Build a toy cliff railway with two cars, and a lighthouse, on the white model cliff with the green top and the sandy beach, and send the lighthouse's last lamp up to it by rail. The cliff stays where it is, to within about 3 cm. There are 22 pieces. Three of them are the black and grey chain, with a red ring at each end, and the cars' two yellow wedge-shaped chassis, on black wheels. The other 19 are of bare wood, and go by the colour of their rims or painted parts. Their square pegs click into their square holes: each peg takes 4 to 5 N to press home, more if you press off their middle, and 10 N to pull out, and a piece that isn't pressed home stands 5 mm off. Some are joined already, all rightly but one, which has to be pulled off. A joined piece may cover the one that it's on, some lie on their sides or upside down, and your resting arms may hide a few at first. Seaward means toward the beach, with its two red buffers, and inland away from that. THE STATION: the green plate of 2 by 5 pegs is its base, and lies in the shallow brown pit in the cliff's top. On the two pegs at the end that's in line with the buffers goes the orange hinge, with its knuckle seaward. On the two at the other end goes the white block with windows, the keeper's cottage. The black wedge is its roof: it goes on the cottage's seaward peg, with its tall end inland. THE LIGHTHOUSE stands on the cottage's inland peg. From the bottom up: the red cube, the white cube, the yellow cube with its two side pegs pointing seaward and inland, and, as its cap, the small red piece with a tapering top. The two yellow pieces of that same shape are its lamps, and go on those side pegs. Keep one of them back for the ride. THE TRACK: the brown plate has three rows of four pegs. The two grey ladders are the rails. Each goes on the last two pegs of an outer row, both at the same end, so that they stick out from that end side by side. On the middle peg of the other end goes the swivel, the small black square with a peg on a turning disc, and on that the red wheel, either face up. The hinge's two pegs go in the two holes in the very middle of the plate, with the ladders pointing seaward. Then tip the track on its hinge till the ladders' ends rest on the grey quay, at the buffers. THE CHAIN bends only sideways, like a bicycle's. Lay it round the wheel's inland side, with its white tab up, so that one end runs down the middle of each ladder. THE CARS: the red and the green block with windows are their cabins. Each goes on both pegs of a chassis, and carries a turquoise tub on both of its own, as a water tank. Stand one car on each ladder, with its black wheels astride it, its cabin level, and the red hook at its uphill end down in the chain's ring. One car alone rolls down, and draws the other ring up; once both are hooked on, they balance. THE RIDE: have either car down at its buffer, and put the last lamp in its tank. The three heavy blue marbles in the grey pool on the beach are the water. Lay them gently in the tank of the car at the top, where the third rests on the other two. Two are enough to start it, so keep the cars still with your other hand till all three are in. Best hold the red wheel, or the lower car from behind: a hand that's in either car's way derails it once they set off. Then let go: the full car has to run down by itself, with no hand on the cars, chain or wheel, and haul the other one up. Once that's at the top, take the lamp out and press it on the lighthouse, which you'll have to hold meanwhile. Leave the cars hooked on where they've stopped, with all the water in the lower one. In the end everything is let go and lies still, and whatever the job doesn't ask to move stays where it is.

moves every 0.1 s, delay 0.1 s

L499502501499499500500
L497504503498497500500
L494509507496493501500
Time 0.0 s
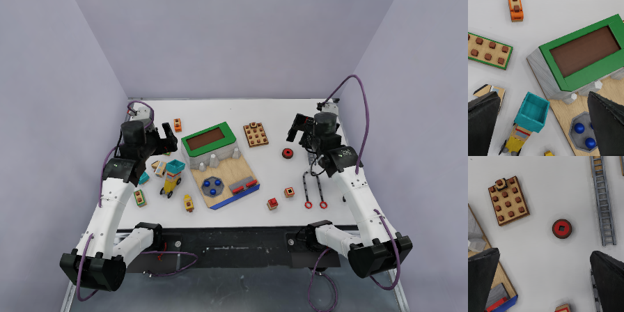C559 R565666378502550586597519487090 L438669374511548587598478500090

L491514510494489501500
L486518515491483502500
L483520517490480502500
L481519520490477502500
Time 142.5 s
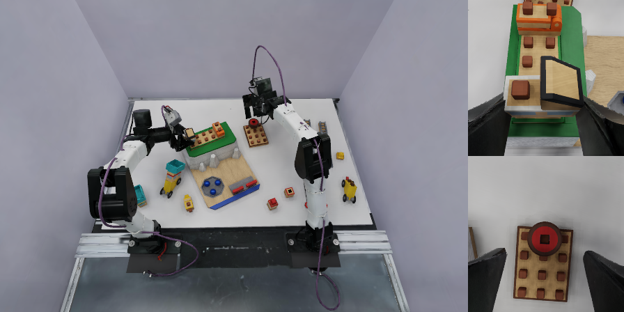C559 R527701434480570569596500528076 L459690393586529542545495411063

L500493503503500500490
L499493503
L499493503
L500494503
L500494503
L499493503
L499493503
L499494503
L500494503
L499494503
L499494503
L499494503
L500494503
L500494503
L499494503
L499494502
L499494502
L499494502
L499494502
L499494502
L500495502
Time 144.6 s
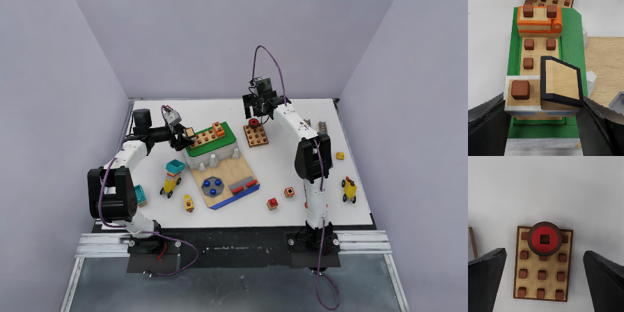C559 R527701434480570569596500528076 L459690393586528542545496411063

L500496502
L499497501
L499497501
L500498500
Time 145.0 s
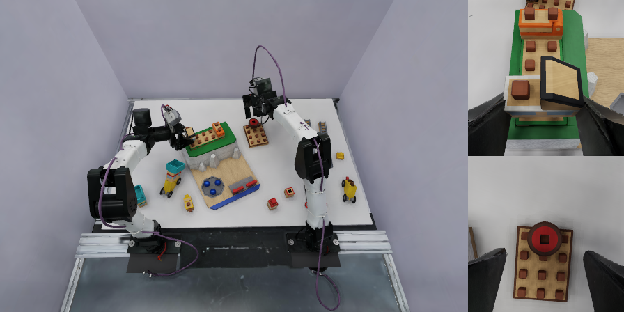C559 R527701434480570569596500528076 L459689394586528542545497411063

L500498500
L499500500
L499502500
L499506500502500500490
L499509500
L499511499
L498516497500500501490
L498521495
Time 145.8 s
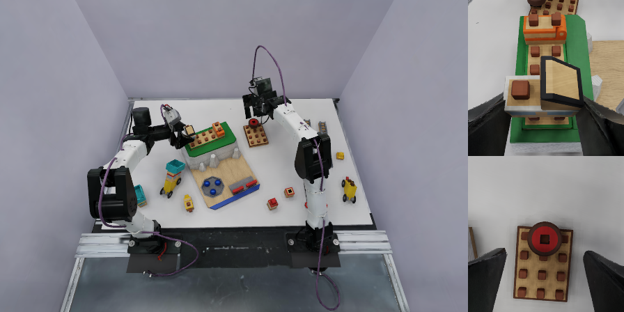C559 R527701434480570569596500528076 L459688395587526543544501410063

L498523495499499501490
L498523495
L498522496
L498518497
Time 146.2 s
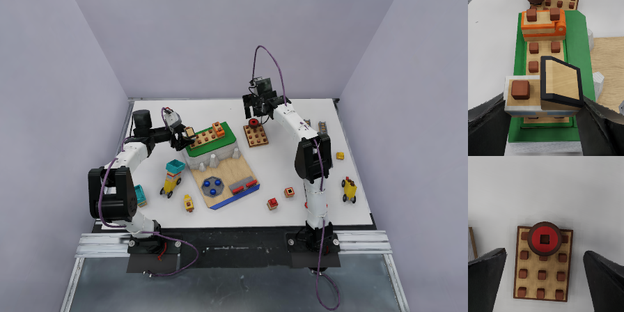C559 R527701434480570569596500528076 L459690395587525543544503410063

L498517497
L498517496497499500490
L498517496496499500490
L498517495496499500490
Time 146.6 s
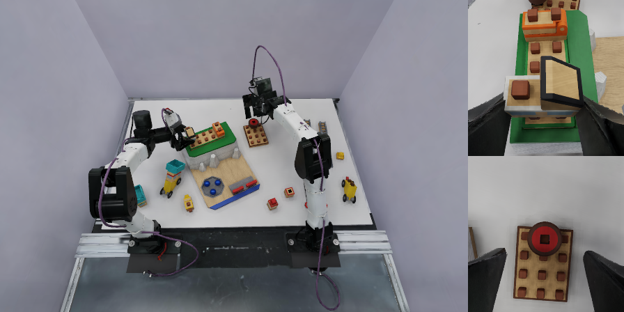C559 R527701434480570569596500528076 L459690395586525544544505410063

L499517495495499500490
L499517495495499500490
L499517495495499500490
L498517495495499500490
L498516495495499500490
L498517495495499500490
L499517495495499500490
L499517495495499500490
L499516495495499500490
L499517495495499500490
L499517495495499500490
L498517495495499500490
L498517495495499500490
L498517495495499500490
L499517495495499500490
L499517495495499500490
L499515495495499500490
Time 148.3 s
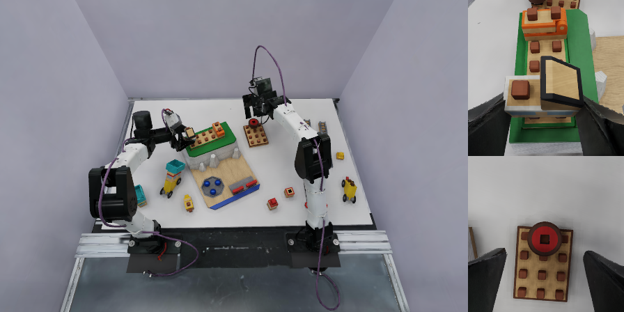C559 R527701434480570569596500528076 L459691395587525544544505410063

L499511497497499500490
L499510497497499500490
L499510497497499500490
L497510496497499500490
L496511495497499500490
L496511495497499500490
L497510495497499500490
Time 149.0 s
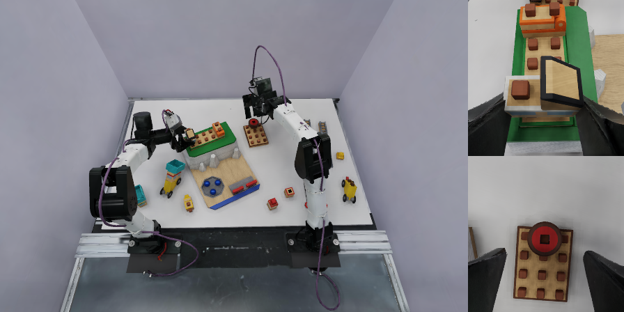C559 R527701434480570569596500528076 L459692394587525543544504410063

L497509497497499500490
L498508498497499500490
L498508498497499500490
L498508498497499500490
L498508498497499500490
L498508498497499500490
L498508498497499500490
L498507498
L498506498
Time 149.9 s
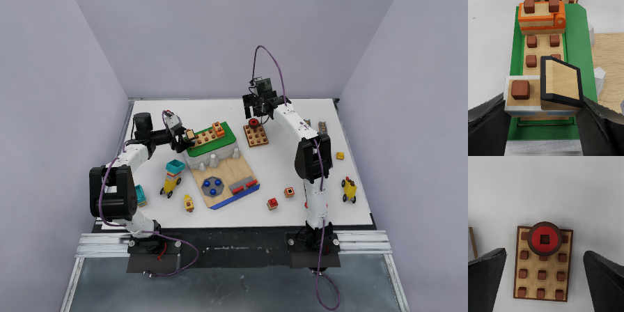C559 R527701434480570569596500528076 L459693394586526543544503410063

L499503498
L499502499
hold
hold
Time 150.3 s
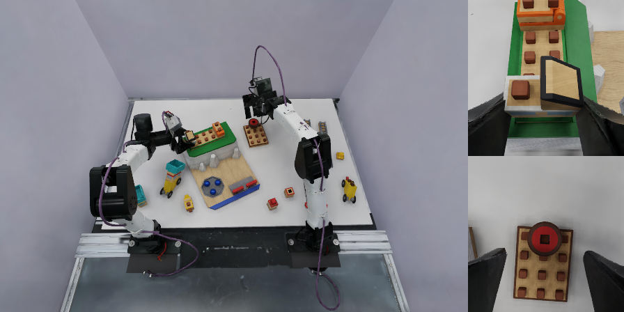C559 R527701434480570569596500528076 L458694394586526543544502410063

hold
L500502500
L500502500
L500505500498500500490
L499507501
L499509502497500500490
L500510501497500500490
L500508501
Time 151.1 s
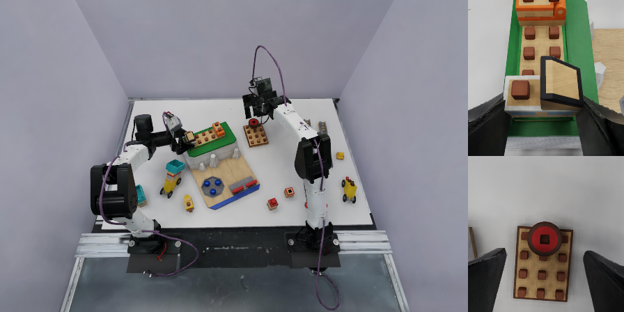C559 R527701434480570569596500528076 L458697394586527543544499410063

L500507501498500500490
L500506501
L500508501498500500490
L500510501497500500490
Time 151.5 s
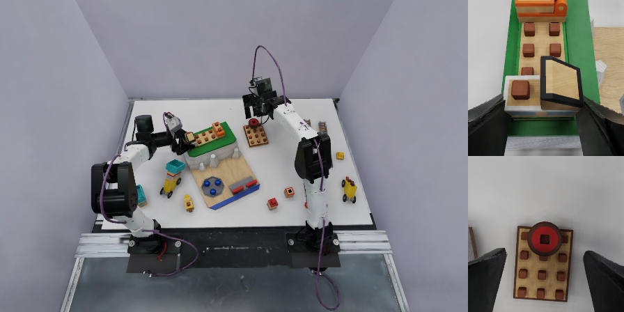C559 R527701434480570569596500528076 L458698394586527542544498410063

L499513501496499501490
L498519499494498502490
L497525498492497503490
L495532495489495504490
L494537494487494505490
L493542493486493505490
L493542492486493505490
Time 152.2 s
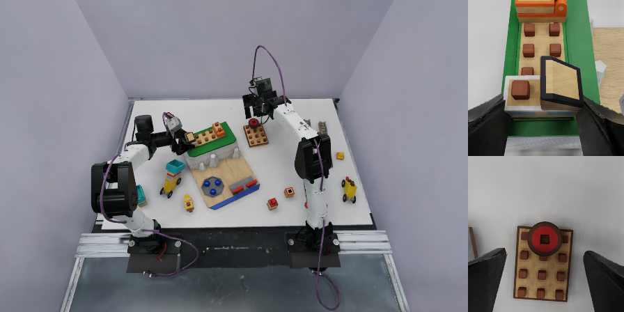C559 R527701434480570569596500528076 L458698394587527542544498410063

L493545491484493506490
L492547490483493506490
L491549489481492507490
L491552489481491507490
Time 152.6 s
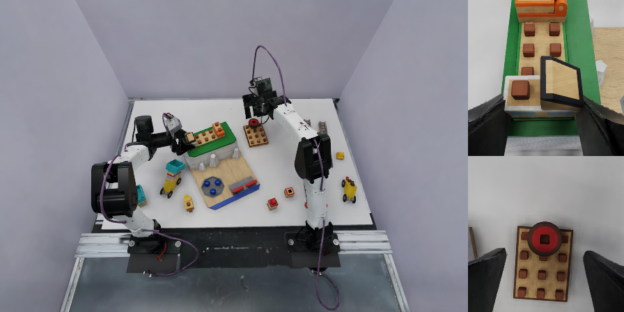C559 R527701434480570569596500528076 L458698394587526542544499410063

L490552489481491507490
L490554488480491508490
L489555487479491508490
L489554487479491508490
L489552487480491508490
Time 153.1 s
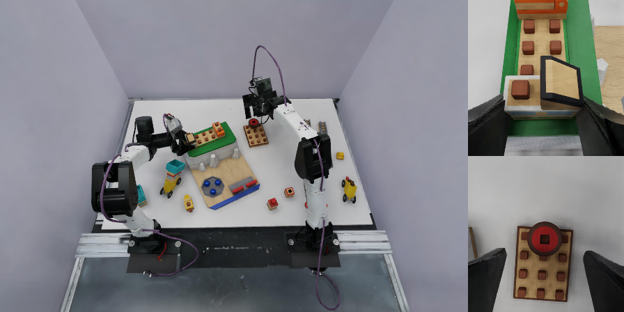C559 R527701434480570569596500528076 L458699394587526542544499410063

L489552487480491507490
L489552487480491507490
L489552487480491507490
L489552487479491507490
L489552487479491507490
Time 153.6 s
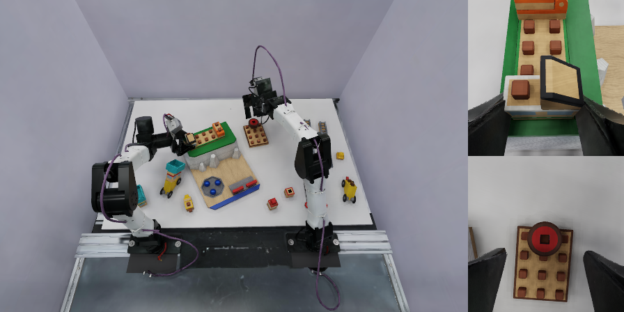C559 R527701434480570569596500528076 L458699394587526542544499410063

L489552487479491507490
L492536491486493505490
L495520495492496503490
L498505498498499501490
L501490502504502499490
L500492502503501499526
L500493502503501500526
L500493502503501500522
L501493502
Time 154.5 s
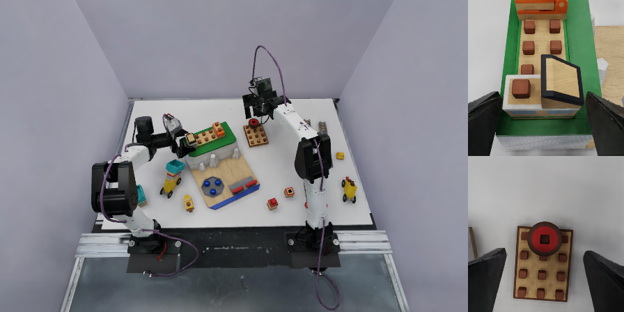C559 R527701434480570569596500528076 L458699394587526542544499410087

L501493502
L501493502
L501493502
L501493502
L501493502
L501493502
L501493502
L501493502
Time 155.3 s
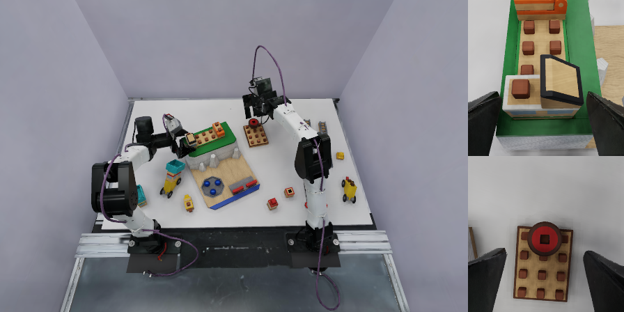C559 R527701434480570569596500528076 L458699394587526542543500410088

L500494502
L500494502
L500495501
L500496501
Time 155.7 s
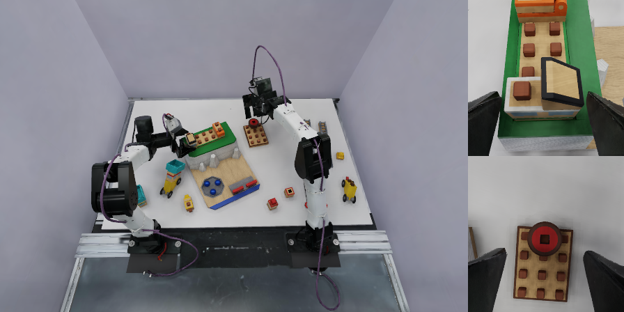C559 R527701434480570569596500528076 L458698394587525542543501410088

L500497501
L500497501
L500497501
L500496501
L500497501
L500497501
L500497501
L500497501
L500497501
L500497501
L500497501
L500497500
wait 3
R505501500499501500480 L499495499
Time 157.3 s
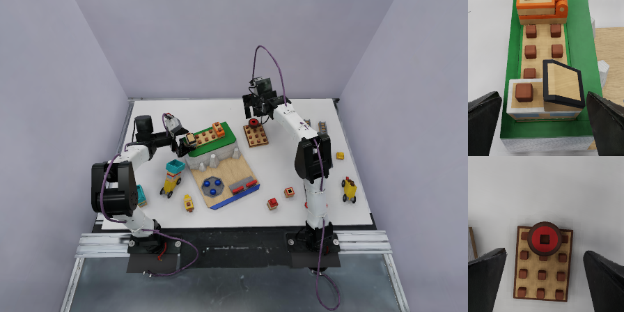C559 R527701434480570569596500528076 L458698394587525542543501410088

R510502500499502500480 L498491498
R524505500498503500484 L495481497
R538508500496505499500 L492474495
R537507499496505499500 L492479495
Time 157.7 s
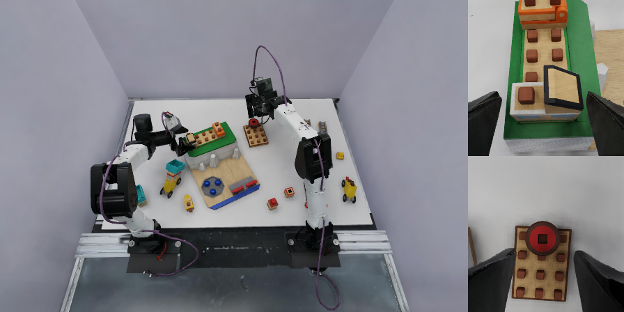C559 R530702434481571568596500527056 L458694395587525542543503410088

R540501499497505499500 L493483493
R539500496497504499500 L495489492495500499500
R543502494496504499500 L494489492494500499500
R534498493497503500500 L495490493496500499500
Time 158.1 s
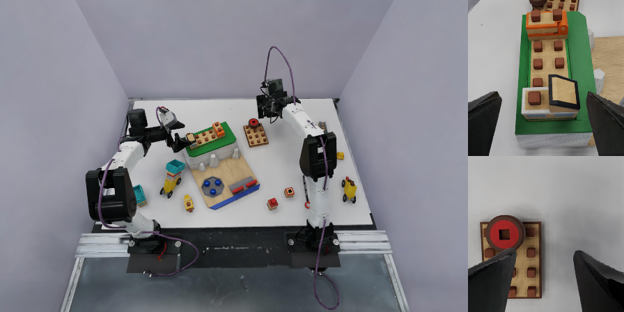C559 R542706436487574566598500520056 L456687394587524543543504410088

R538497494497503500500 L496492493497500499500
R539497494497503500500 L497495493497500500500
R542499493496503499500 L497497494496500500500
R535499493497503499500 L497497496497500500500
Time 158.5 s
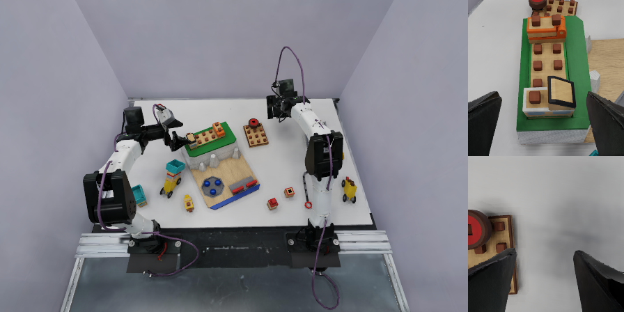C559 R552707436490576565599500515056 L455684393587524543543504410088

R537500492496503499500 L498499497
R537502491495503500500 L499501496
R542502492495504500500 L499502497
R534501493496503500500 L499502497
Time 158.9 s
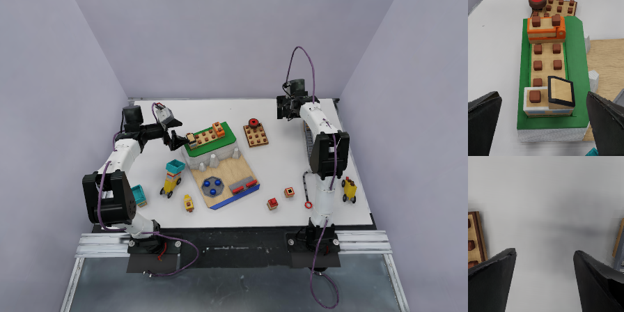C559 R565709436495578562600500509056 L454683393587525543543503410088

R537502494496503500500 L499501497
R536504494495503500500 L499501498
R537505495495503500500 L499501498
R532505497495502500500 L499501498
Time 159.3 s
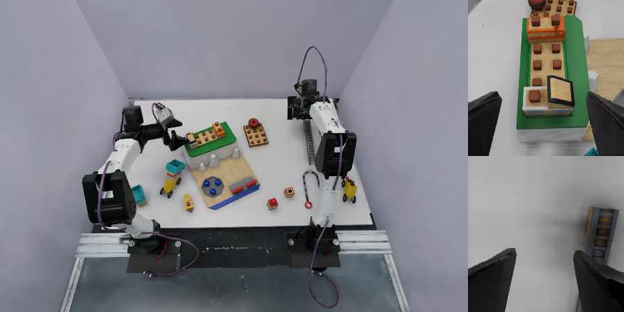C559 R576710435498580560600500504056 L454683393587525543543503410088

R529506499496502500500 L499501498
R523509500496501500500 L499501498
R518512499495500501500 L499501498
R516512499495500501500
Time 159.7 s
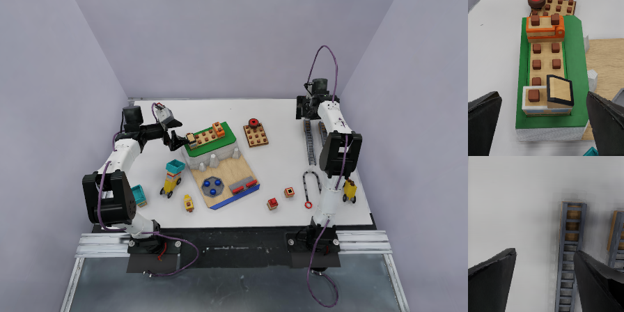C559 R587710434501581559600499499056 L454683393587525542543502410088

R515509500496500501500
R513508499496500501500
R508507499497500501500
R507507499497500501500
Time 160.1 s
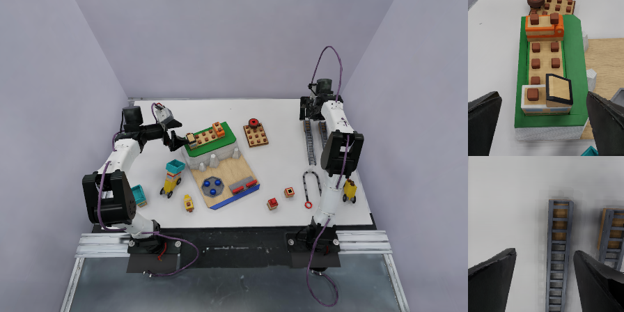C559 R591711434502582557600499498056 L454683393587525542543501410088

R507508499497500501500
R509508499497500501500
R510508500497500501500
R508507500497500501500
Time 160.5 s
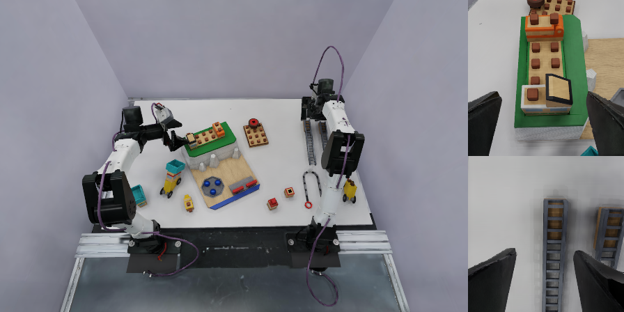C559 R593711434503583556600499497056 L454683392587525542543501410088

R504507500
R501506500
R500506500
R500506500
